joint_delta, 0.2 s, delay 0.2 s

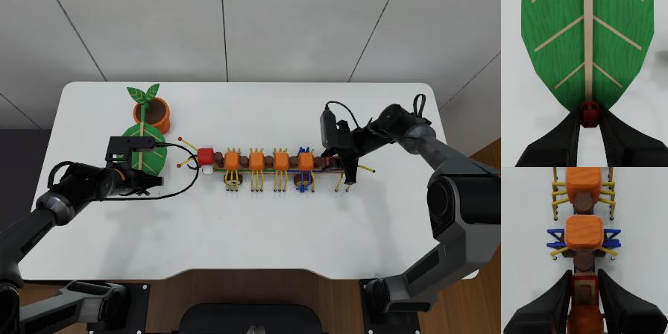R joints -3 106 -61 31 53 -109, 324 -213 89, 0 43 -90, 100 -2 -1, 31. L joints -9 81 -35 8 31 -15, 269 268 104, 29 -1 -96, -2 -100 1, 20. Camera -1 -1 854, 38 -1 -93, -2 -100 1

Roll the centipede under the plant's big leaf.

R500500500500500500469 L486399430492625506480
